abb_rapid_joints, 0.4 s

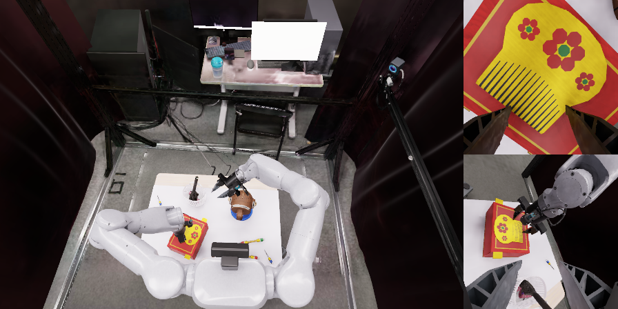R joints 15 -72 -42 -74 37 -52 28, 399 86 383, -31 76 -58, 37 65 66, 39. L joints -6 -30 56 -110 -55 40 -11, 271 279 131, 0 0 -100, -93 -37 0, 58. Camera -105 -16 1518, 54 3 -84, 4 -100 -1
T_ROB_R: MoveAbsJ [15.1,-71.6,-42.3,-74.3,37.0,-52.5,28.5], vmax, fine, tool0;
T_ROB_R: g_MoveTo 39.4;
T_ROB_L: MoveAbsJ [-5.6,-30.0,56.0,-109.5,-55.1,40.1,-10.8], vmax, fine, tool0;
T_ROB_L: g_MoveTo 58.0;

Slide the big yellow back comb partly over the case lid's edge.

T_ROB_R: g_MoveTo 39.6;
T_ROB_L: MoveAbsJ [-5.6,-31.9,56.1,-109.7,-57.4,40.3,-9.3], vmax, fine, tool0;
T_ROB_L: g_MoveTo 57.9;
